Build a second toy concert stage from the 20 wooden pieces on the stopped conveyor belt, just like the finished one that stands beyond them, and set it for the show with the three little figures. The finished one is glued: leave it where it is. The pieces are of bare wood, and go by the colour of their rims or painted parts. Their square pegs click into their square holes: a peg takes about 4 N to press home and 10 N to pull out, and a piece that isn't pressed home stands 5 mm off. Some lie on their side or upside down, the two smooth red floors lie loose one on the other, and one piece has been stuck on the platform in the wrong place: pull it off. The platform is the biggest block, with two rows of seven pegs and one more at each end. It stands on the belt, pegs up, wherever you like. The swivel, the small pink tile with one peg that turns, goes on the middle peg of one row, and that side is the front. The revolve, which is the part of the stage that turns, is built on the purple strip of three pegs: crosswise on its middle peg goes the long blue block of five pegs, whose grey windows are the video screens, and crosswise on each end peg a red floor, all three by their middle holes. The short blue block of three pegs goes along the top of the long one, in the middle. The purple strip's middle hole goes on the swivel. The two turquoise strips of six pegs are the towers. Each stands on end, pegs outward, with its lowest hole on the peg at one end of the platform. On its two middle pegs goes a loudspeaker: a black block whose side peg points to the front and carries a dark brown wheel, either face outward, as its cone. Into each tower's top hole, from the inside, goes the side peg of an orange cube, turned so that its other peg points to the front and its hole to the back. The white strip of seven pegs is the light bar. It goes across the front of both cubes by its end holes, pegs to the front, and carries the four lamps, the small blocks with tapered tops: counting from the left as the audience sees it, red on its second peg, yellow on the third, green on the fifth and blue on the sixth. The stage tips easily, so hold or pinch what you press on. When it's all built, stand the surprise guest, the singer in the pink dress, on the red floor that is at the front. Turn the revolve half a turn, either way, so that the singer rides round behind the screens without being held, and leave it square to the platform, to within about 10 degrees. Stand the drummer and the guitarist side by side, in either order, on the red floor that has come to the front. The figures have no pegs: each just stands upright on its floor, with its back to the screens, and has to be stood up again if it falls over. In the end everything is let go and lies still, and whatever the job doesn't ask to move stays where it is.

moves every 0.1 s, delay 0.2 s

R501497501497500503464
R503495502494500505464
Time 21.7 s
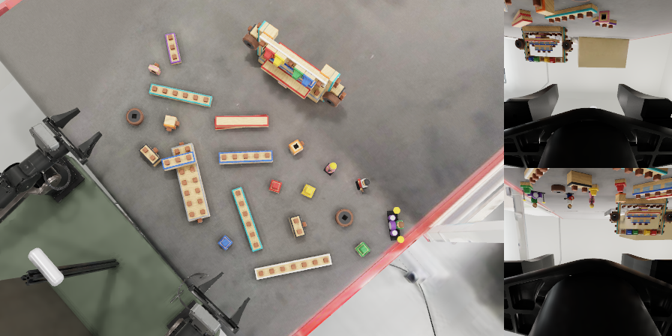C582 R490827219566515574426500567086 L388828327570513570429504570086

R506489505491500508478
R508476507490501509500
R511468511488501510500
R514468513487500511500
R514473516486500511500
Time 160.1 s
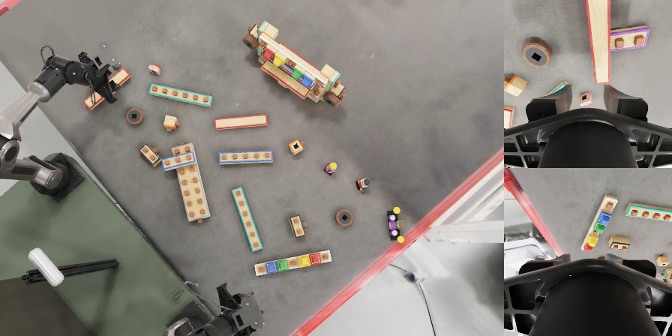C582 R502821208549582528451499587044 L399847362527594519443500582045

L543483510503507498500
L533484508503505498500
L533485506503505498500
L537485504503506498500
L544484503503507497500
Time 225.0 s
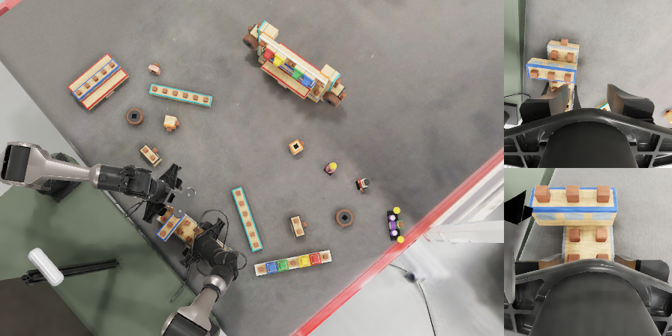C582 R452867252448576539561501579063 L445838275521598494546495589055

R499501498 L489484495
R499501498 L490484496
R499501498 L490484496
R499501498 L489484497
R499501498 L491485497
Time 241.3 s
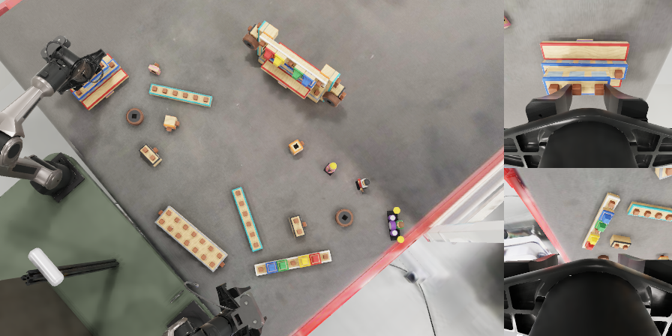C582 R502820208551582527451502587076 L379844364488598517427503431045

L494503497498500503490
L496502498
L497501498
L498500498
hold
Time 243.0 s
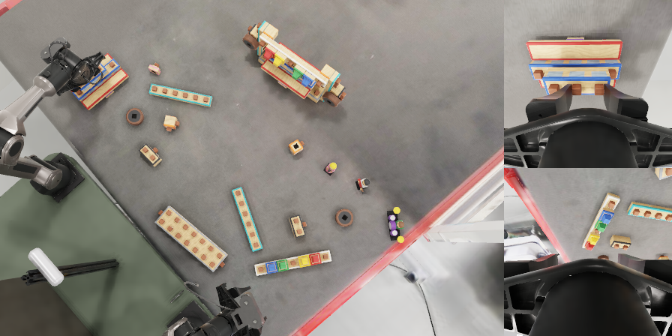C582 R502820208551582527451502587076 L376847363484598515427498431045

L502506504
L502505505
L503505506
L504506506
L504506507
L504506503
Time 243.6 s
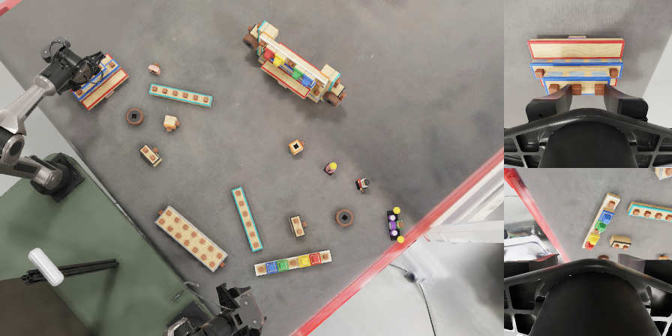C582 R502820208551582527451502587076 L377847364484597515427498431045

L503507500
L503503500
L503502501
L502503500
L502503500
L502502500
L502502500
L501502500
L501502500
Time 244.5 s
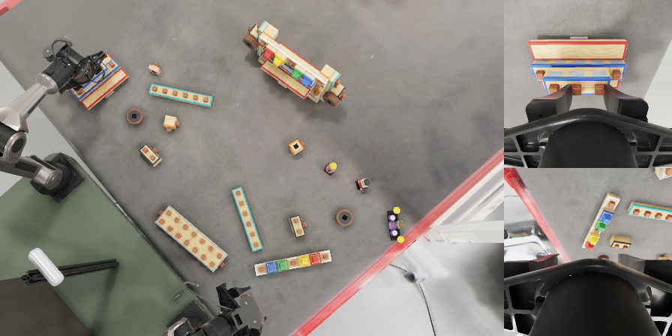C582 R502820208551582527451502587076 L377848365483598514427498431045

L500504499
L498507498
L497508498
L497508497498500500490
L498509496497500501490
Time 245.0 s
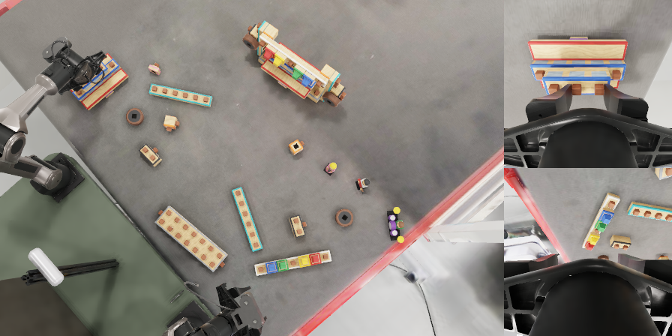C582 R502820208551582527451502587076 L377848365484597516427499431045

L499511494496500501490
L498513493495499501490
L497514491494499501490
L497516489493499502490
L497516489493499502490
L496518488492499502490
L496520486492499502490
L496520486491499502490
L496522484490499502490
L495523482489499503490
L494524481489499503490
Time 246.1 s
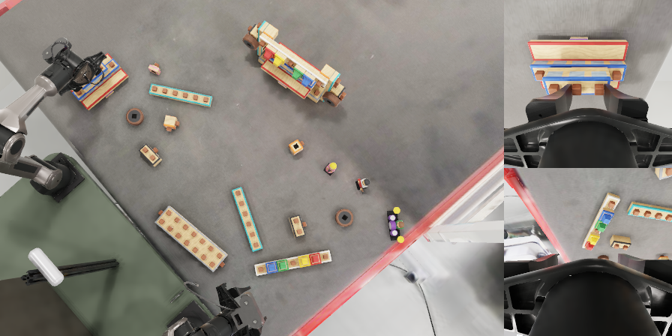C582 R502820208551582527451502587076 L377849364484597516428500431045

L493525480488499504490
L493526478487499504490
L500500500500500500490
hold
L500502497
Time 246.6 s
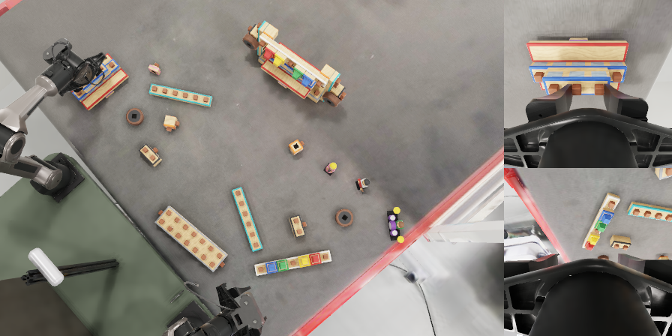C582 R502820208551582527451502587076 L377850364484598516427499431045

L500502497
L500500500500500500490
L500498503501500500490
L500498503
L500499503
L500499503
L500498503
L500498502
L500498502
L500499503
L500499503
L500498502
L500499502
L501499502
L501499502
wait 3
R504497501501503502484 L500499500500500499515
R508495502502506503484 L500499499500500499515
R513491505503511506492 L500499499500500500510
R516489506504515508500
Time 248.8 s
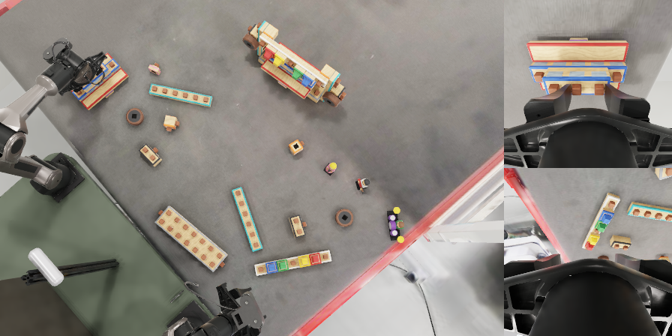C582 R502820209550582527452501588062 L377850365484598516428499431058

R518490506505518510500 L502492498
R519491507505520511500 L503484497
R518493508505520511500 L503472495501501499500
R517495508505521511500 L503462492502502498500
R517497509505521510500 L502460490505509497500
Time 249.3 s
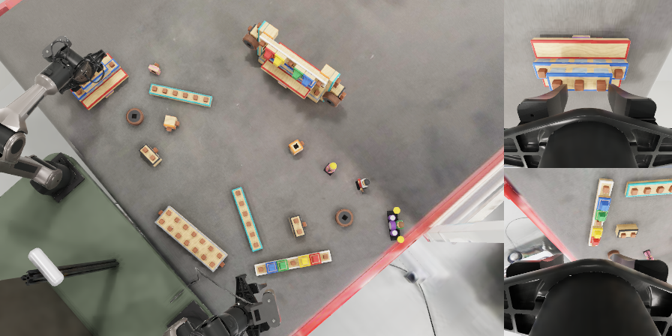C582 R510816213545587521476489596061 L377846366484597517428500431058

R517499511505521510500 L500462489506516498500
R518498513506520509500 L499467488507521500500
R518499515506520509500 L500471487507523501500
R518500517507521508500 L500476487507523501500
R517501518508521508500 L500480486507523502500
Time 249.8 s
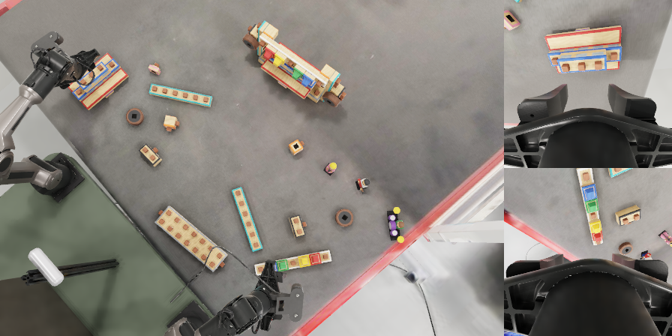C582 R519818220537592516506481598061 L377830363491595529416508447058

R515503519508521509500 L501484485506523502500
R513504520508520509500 L502485484506524502500
R510506521508520510500 L504488484507524502500
R508507521508520510500 L505490484507524502500
R506509520508520511500 L507492485508524502500
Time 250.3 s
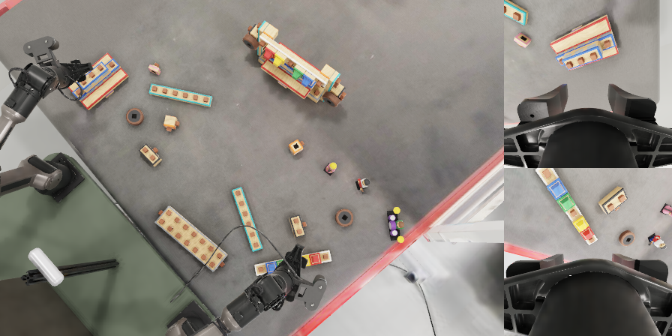C582 R528823231530594516536473589061 L375821357499592540403509477058

R503510519507520511500 L509493486508524501500
R501512518506520512500 L511495486509524500500
R499513518506520512500 L512497486509525500500
R497513517505519512500 L513499486509524500500
R495511515504517511500 L514501488509522500500
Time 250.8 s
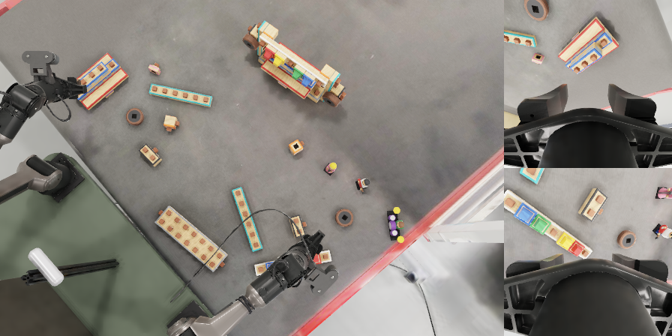C582 R533833242520597516564474573061 L375817348509588547401506509058

R493504510503513509500 L513501492507517499500
R492500506503511508500 L514502493507516498500
R491497504502509507500 L514503493506515498500
R490495503502507506500 L514503493506514498500
R490492500502505505500 L513502496505512498500
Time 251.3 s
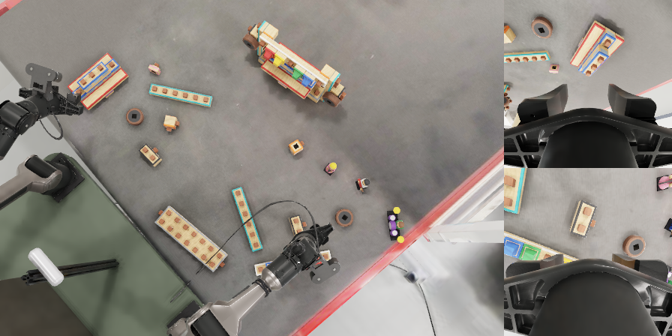C582 R534842249512598516579480558061 L376818342519584551406502533058

R489487498501503503500 L513502498504510497500
R490484496 L514503499504509497500
R490482495 L514503498504509497500
R490482494 L513503498504508497500
R490482494 L513503498504509497500
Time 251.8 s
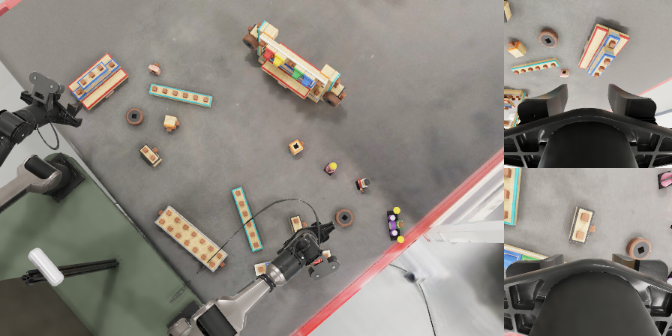C582 R534845251510598516582483554061 L377819338524582551411499545058

R490481494 L513502501503507496500
R491482495 L513500504502504496500
R494486497 L512499506502502496500
R497493499 L511499507502501496500
R499498500 L511499507501500495500
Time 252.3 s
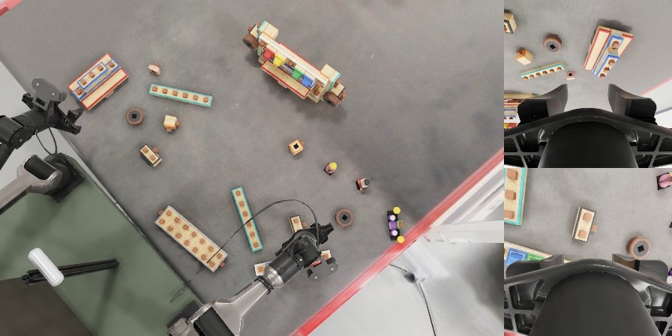C582 R532841249509598516582483554061 L378820336527581551414497551058

L511499507501500495500
L509499505501500496500
L506499503
L504500502
L502501501
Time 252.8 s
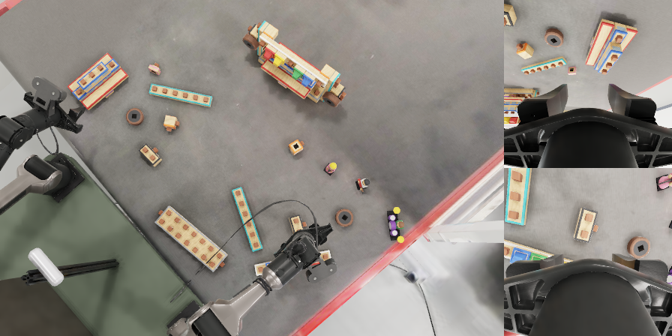C582 R532840249509598517583483554061 L380819337531579553414499551058

L502501501
hold
hold
hold
hold
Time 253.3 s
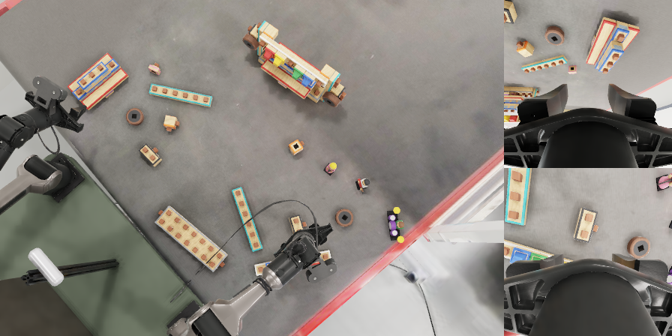C582 R532840249509598517583483554061 L380820338531579553414499551058

hold
R503502506502503501500
R506504513504506502500
R507514520504511505500
R506525524504515509500
R501537521502516512500
R496543517500516513500
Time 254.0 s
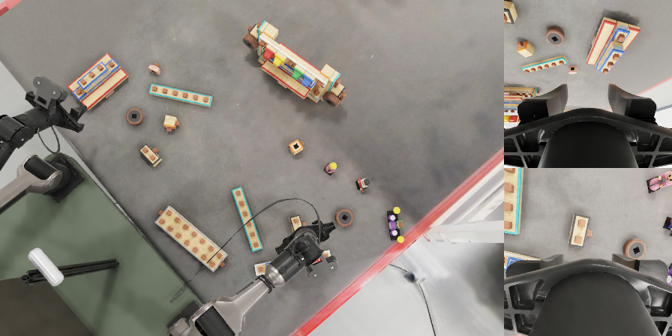C582 R533843254507598520588484545061 L380820337531579553414500551058

R495535512500512510500
R496532509499509508500
R497529506499506506500
R497528505499505505500
R497520503499503504500
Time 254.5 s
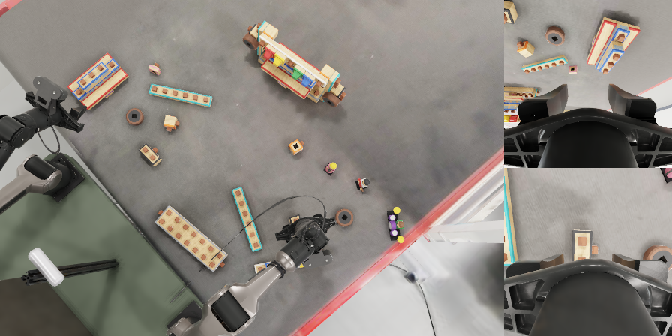C582 R532856259497598517595497532061 L380820337531579553414500551058

R497518502499502503500
R497518501
R497518501
R497516501
R497513500
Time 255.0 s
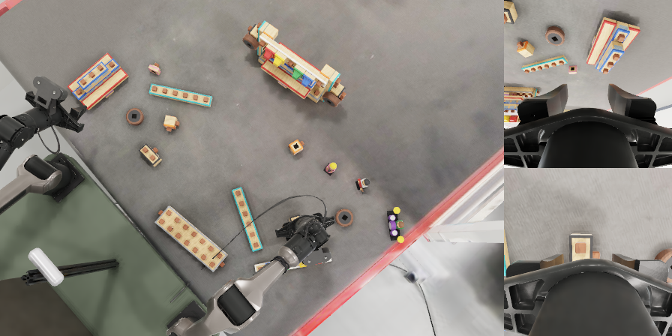C582 R532863260495598517595499530061 L380820337531579553414500551058

R497512500
R497512500
R496513500
R496513500
R496510500
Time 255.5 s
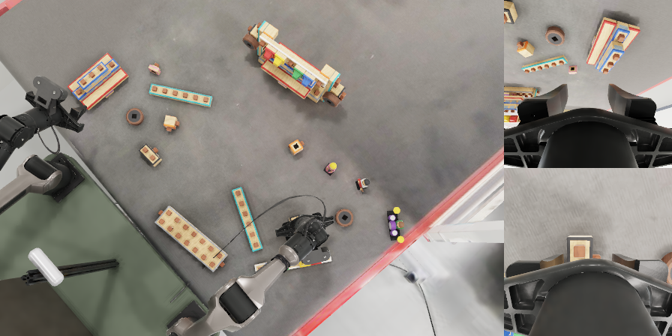C582 R532866260495598517595499530061 L380820337531579553414500551058

R497507499
R497505499
R497505499
R497505499
R497505499
R497504499
R498503499
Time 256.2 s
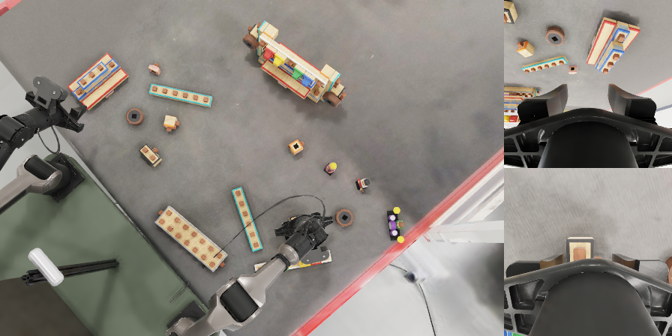C582 R531868260495598517595500530061 L380820337531579553414500551058

hold
hold
hold
hold
R500500500500500500467
R500500500500500500467
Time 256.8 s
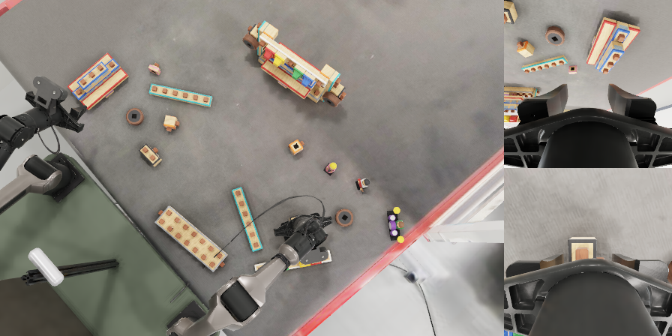C582 R531869260494598516596501529061 L380820337531579553414500551058

R500500500500500500482
R500500500500500500487
R500500500500500500487
R500500500500500500487
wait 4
R499487500500499500490
R499474500500498500490
R497472502500490498490
R494473503500482496490
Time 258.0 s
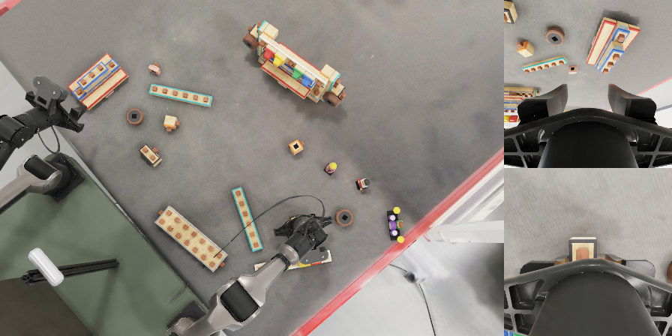C582 R531868260493598516596501530042 L380820337531579553414500551058

R491478504500476495490
R490483503499474495490
R491485502499474495490
R491486501499474495490
R490487501499473495490
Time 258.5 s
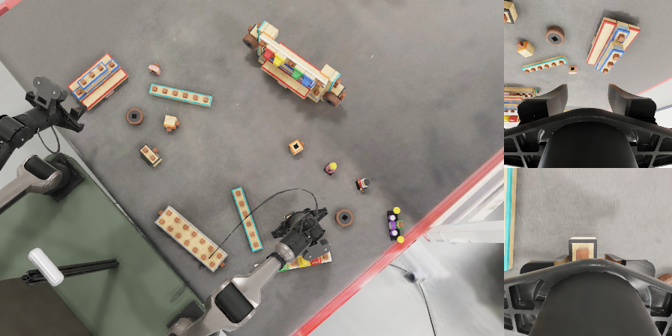C582 R527862262493599515584498554042 L380820337531579553414500551058

R490488501498473495490
R490488501498473495490
R490488500499473495490
R491489500499473495490
R491489501499473495490
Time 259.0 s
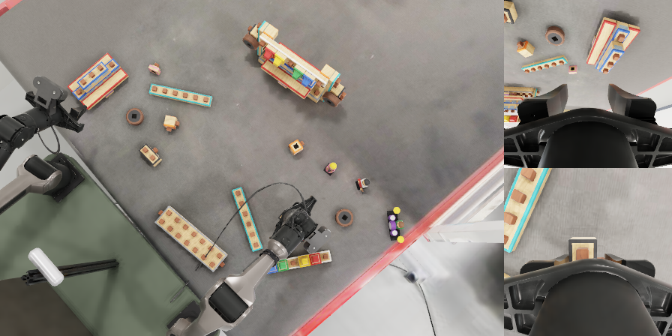C582 R523859263492599512560494580042 L380820337531579553414500551058

R492489501499473495490
R492490501499473495490
R492490500498474495490
R491491500498474495490
R491491500498473495490
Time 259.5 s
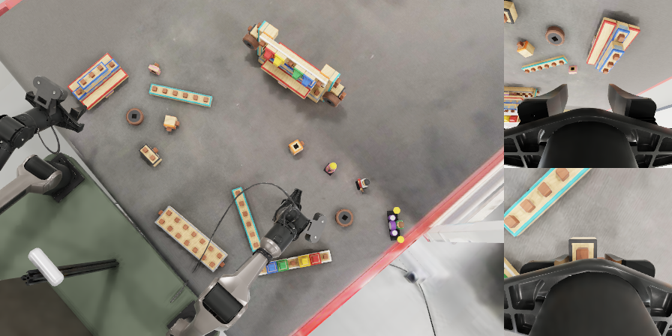C582 R519857264493599510528493596042 L380820337531579553414500551058

R491491500498473495490
R492491500498473495490
R492491499498473495490
R491492499498473495490
R491492498498473496490
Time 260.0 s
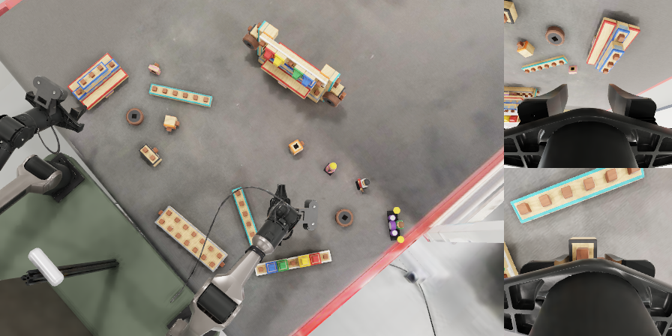C582 R515856265494600506493493600042 L380820337531579553414500551058

R491493499498473496490
R492493499498473496490
R492494498497473496490
R492494498497474496490
R491495497497474496490
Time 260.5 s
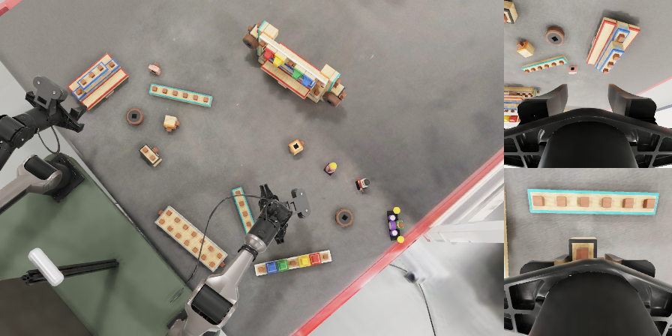C582 R512855266495600503458496591042 L380820337531579553414500551058

R491495497497473496490
R491495496497473496490
R492495497497473497490
R492496497497473497490
R492497497497473497490
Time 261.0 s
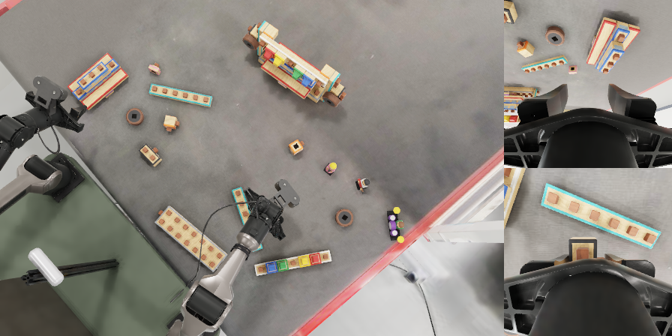C582 R507855265497600498429499570042 L380820337531579553414500551058

R491497495496473497490
R492497495496474497490
R492498495496474497490
R492498495496473498490
R492499495496473498490
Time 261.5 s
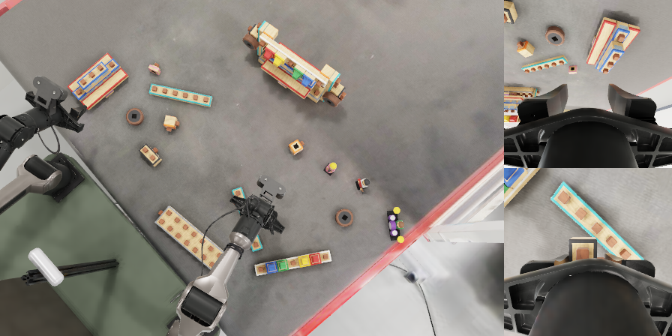C582 R503855265500600494409503541042 L380820338531579553414500551058

R492499495496473498490
R492499494496473498490
R492499494496473499490
R492500494496474499490
R492501494495474499490
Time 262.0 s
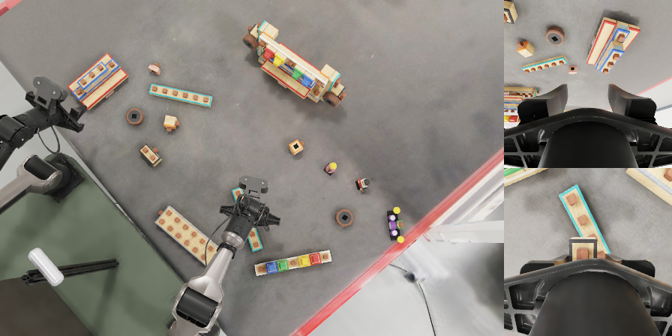C582 R498856264503600491400503506042 L380820338531579553414500551058

R493502494495474499490
R494502495496474499490
R496504495497481499490
R499505497497488499490
R501506498497493499490
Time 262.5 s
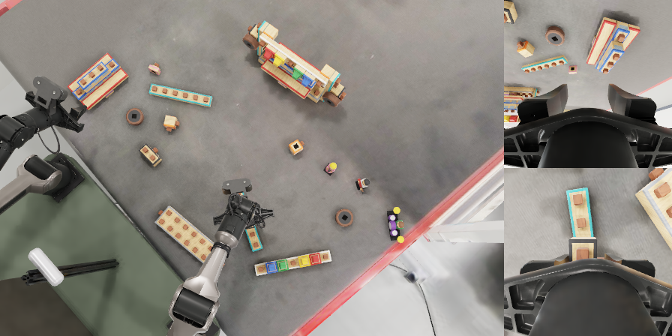C582 R494858263505599488404502474042 L380820338531579553414500551058

R502507498497494499490
R502510497497494499490
R502510497496495499490
R502507497497497500490
R502505497497498500490
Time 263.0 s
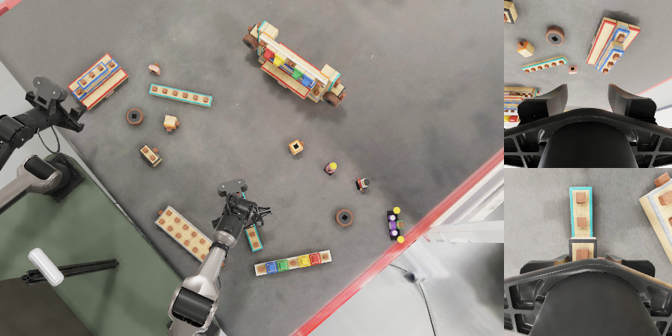C582 R494859263506599487405502468042 L380820338531579553414500551058

R503503497498498499490
R503503497498498499490
R502503497498498499490
R502503497
R501502498
hold
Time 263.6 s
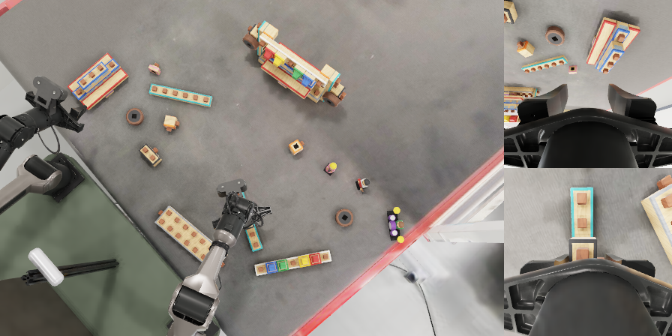C582 R494860263507599486406502467042 L380820338531579553414500551058

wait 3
R499502500
R498503499499500501490
R499504499
R501505499
R501504500
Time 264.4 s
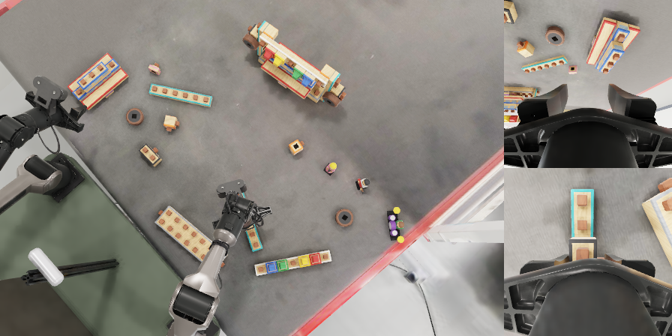C582 R494861262507599484406501466042 L380820338531579553414500551058

R502504501
R502504502
R503505504
R504505505
R504505506
R504505505
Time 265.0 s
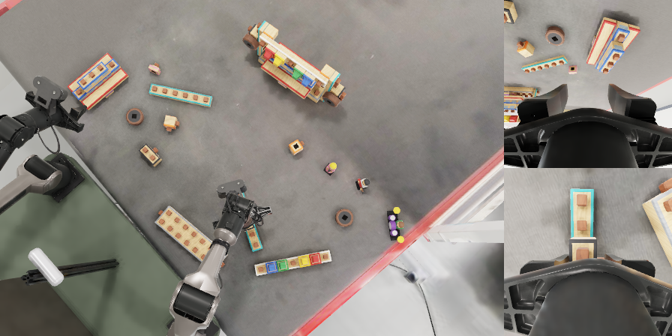C582 R494862263507599484406501465042 L380820338531579553414500551058

R504504505
R504500506
R505500507
R502501505
R500502503
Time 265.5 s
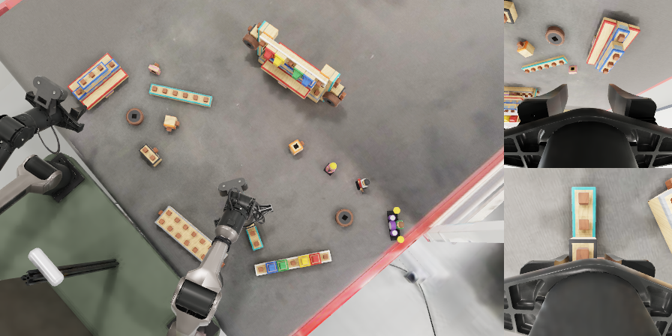C582 R495863264507598484406501465042 L380820338531579553414500551058

R500502502
R500502502
R500502502
R500502502
R500501502
hold
R499503498
R499506496
R500506495
R499507495
R499508494498501501490
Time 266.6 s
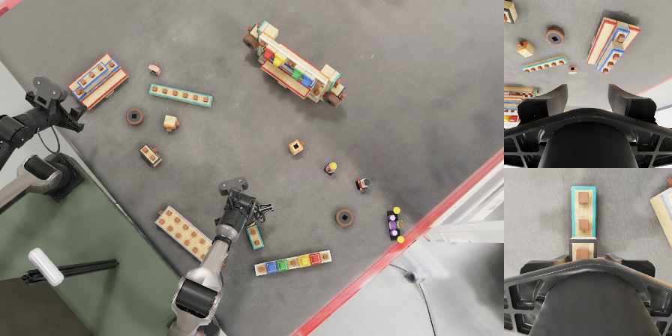C582 R495864264507598484406501465042 L380820338531579553414500551058

R498509493497502502490
R497509493497502502490
R496511492496502502490
R496513491496502503490
R495515489495501503490
R494517488494501504490
R493519487494502504490
R493519486494502504490
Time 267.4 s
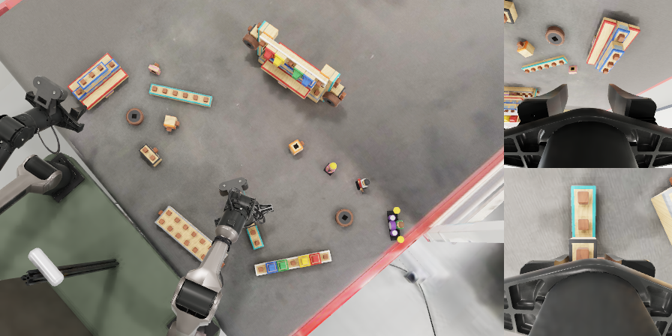C582 R495865264507599485406501465042 L380820338531579553414500551058

R500500500500500500490
R500500500
R499501498
hold
R500500501500500500490
R501498502501500500490
R501498502
R500498502
R501498502
R501498502
R501498502
R501498502
R501498502
R501498502
R501498501
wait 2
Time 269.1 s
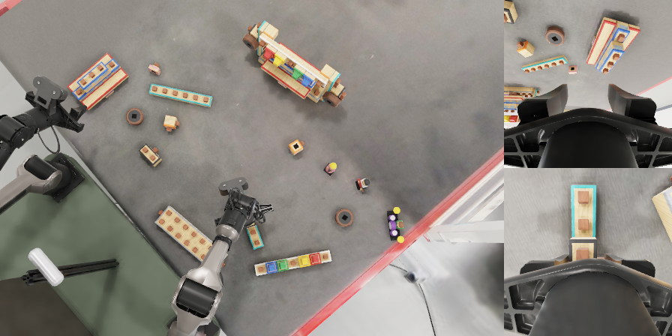C582 R495865264507599485406501465042 L380820338531579553414500551058

R500499501501500499540
R500499500500500499540
R500499500500500500528
R499499498500500500509
R499491499
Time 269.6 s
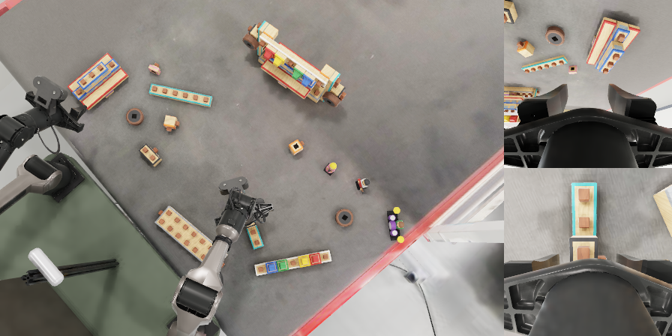C582 R495865265507599486406502465080 L380820338531579553414500551058

R498483500
R497470501503498498500
R497460501506497497500
R498464500506490495500
R500472500503484493500
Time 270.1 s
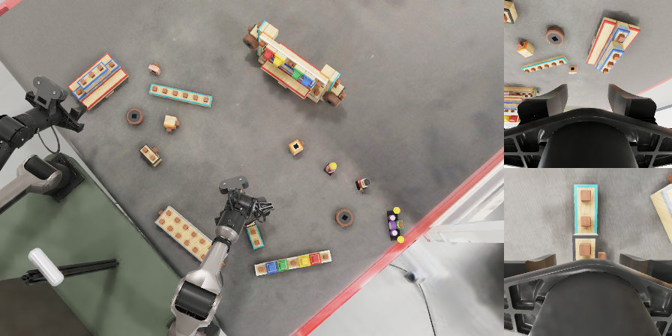C582 R496858266508599489406504465081 L380820338531579553414500551058

R500482498500479492500
R501488495497477492500
R501491492495476492500
R501493491495476492500
R501493491494477492500
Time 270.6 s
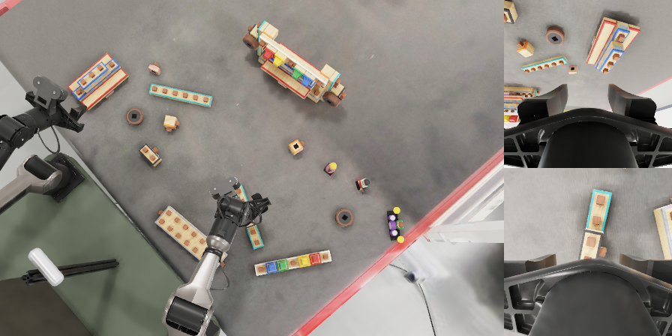C582 R495849266518598495419512442081 L380820338531579553414500551058

R501494491494477492500
R502495493494476492500
R502496495495476492500
R502496497495476491500
R503497499496476491500
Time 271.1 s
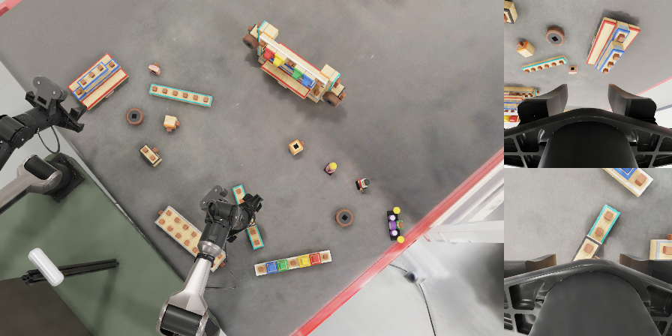C582 R495847263528596495442512419081 L380820338531579553414500551058

R503498500496476491500
R502499501496475491500
R502500502496475491500
R502500502496475491500
R502501503496475491500
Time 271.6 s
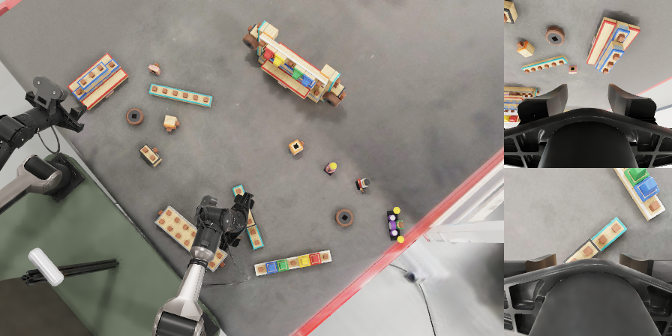C582 R494846263537593501471512405081 L380820338531579553414500551058

R501502504496475491500
R500503504496475491500
R499504505496475491500
R499505505496476491500
R499506506496476491500
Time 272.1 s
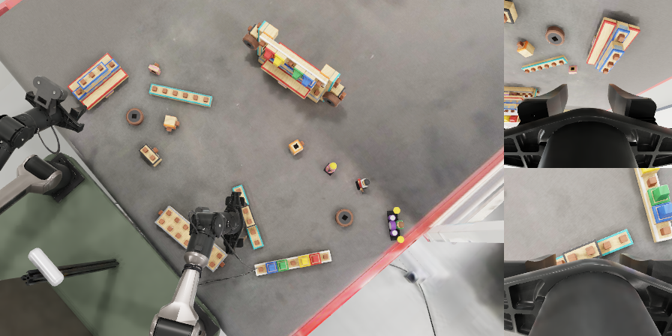C582 R493848264542590509504509400081 L380820338531579553414500551058

R500504505497482493500
R500504505498486494500
R500505504498488494500
R500507504498488494500
R501505504498490495500
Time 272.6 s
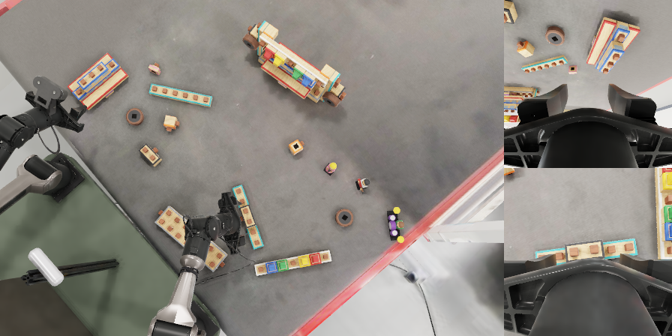C582 R491850265545588515525504403081 L380820338531579553414500551058

R502503504499493496500
R502502503499495497500
R502502502499496497500
R502502502499496497500
R502501502499496498500
